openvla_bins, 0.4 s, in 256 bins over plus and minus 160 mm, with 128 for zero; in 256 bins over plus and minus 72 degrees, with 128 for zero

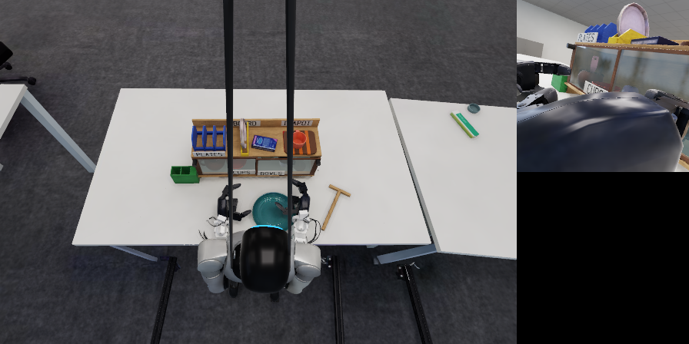R 101 75 1029, -82 -57 3, 56 -81 18, 94, tips -24 27 117, -28 136 118, -53 46 56. L -56 102 1030, 93 -37 -3, -37 -92 10, 94, tips 18 31 122, 21 143 121, 51 52 62. Camera 1049, 2 -46 -89

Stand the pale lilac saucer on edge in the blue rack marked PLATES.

128 128 128 128 128 128 255 128 128 128 128 128 128 128 128 128 128 113 121 140 113 143 179 126 134 129 127 123 129 128 128 128
